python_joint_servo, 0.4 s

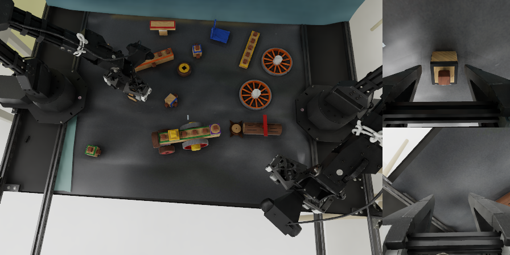R joints 53 -3 20 0 73 2, -261 -266 161, 0 0 -100, 64 77 0, 43. L joints 5 0 48 1 42 -61, 25 208 25, 0 0 -100, -41 -91 0, 54. Camera -307 -14 811, 27 1 -96, 7 -100 1
right.servo_j([0.920, -0.056, 0.347, -0.004, 1.282, 0.043])
right.gripper.move(0.043)
left.servo_j([0.092, -0.007, 0.839, 0.011, 0.741, -1.060])
left.gripper.move(0.054)

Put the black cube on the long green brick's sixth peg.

left.servo_j([0.092, 0.020, 0.851, 0.011, 0.699, -1.061])
